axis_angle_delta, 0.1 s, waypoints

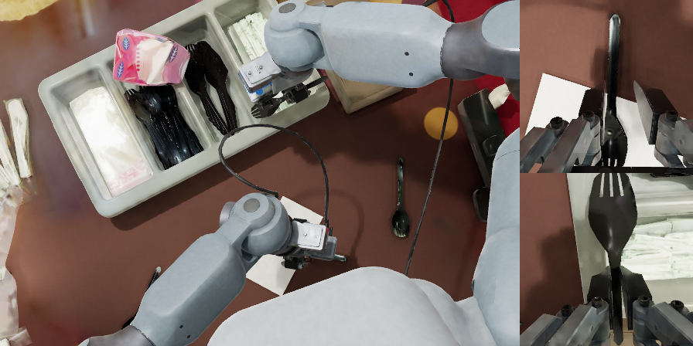R 479 -162 141, 1 0 -100, 99 15 1, 9. L 193 -112 47, -17 -30 -94, -87 50 -1, 24. Camera 96 30 1449, 19 -7 -98, -34 -94 0

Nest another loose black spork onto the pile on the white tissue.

right position: -12.0 2.2 -2.0; rotation: 0.10 0.05 -0.99 20.3; gripper: 0.0
left position: 0.5 10.4 2.0; rotation: -0.06 0.02 1.00 22.7; gripper: 3.8
